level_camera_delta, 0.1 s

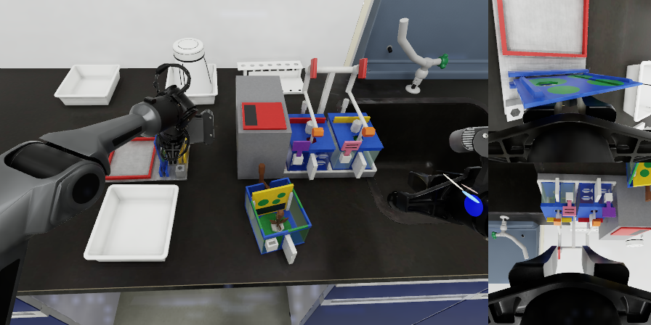R 280 328 258, -6 55 83, -100 1 -7, 30. L -181 526 534, -27 84 47, -6 -50 86, 20. Camera 604, 2 75 66, 100 -3 0

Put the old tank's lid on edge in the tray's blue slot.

R500500500500500500499 L497513499500500493480
